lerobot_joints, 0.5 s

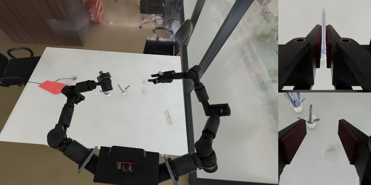R joints -37 47 85 -90 83 84 -17, 609 -88 362, 31 68 -67, 91 -43 -1, 47. L joints 5 62 -40 -90 -49 122 -103, 594 321 313, 49 30 -82, 59 -81 5, 6. Camera -91 -42 1367, 48 3 -88, 10 -99 2
{"right_j1.pos": -37.5, "right_j2.pos": 47.2, "right_j3.pos": 85.2, "right_j4.pos": -90.1, "right_j5.pos": 82.8, "right_j6.pos": 84.1, "right_j7.pos": -16.8, "right_grip.pos": 55, "left_j1.pos": 5.2, "left_j2.pos": 62.5, "left_j3.pos": -39.9, "left_j4.pos": -90.3, "left_j5.pos": -49.2, "left_j6.pos": 121.7, "left_j7.pos": -103.3, "left_grip.pos": 6}

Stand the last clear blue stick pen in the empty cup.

{"right_j1.pos": -36.8, "right_j2.pos": 47.3, "right_j3.pos": 85.0, "right_j4.pos": -89.2, "right_j5.pos": 82.8, "right_j6.pos": 84.5, "right_j7.pos": -17.2, "right_grip.pos": 57, "left_j1.pos": 9.0, "left_j2.pos": 62.9, "left_j3.pos": -37.8, "left_j4.pos": -92.6, "left_j5.pos": -46.5, "left_j6.pos": 119.3, "left_j7.pos": -105.5, "left_grip.pos": 0}
